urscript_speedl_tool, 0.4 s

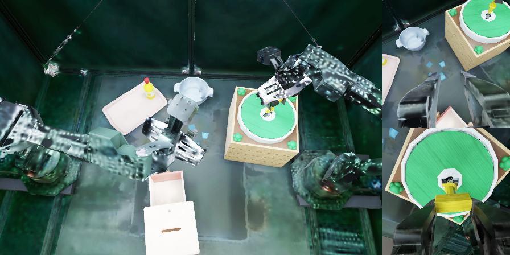R 243 655 376, -5 100 8, 89 0 47, 42. L -4 604 265, 41 65 64, 84 0 -54, 27. Camera 927, 0 91 41, 100 -1 0

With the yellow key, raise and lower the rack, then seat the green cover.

speedl(in_tool([0.029, -0.076, -0.046, 0.13, -0.30, 0.43]), a=5) # right
rq_move(255) # right
speedl(in_tool([0.000, 0.000, 0.000, 0.00, 0.00, 0.00]), a=5) # left
rq_move(144) # left
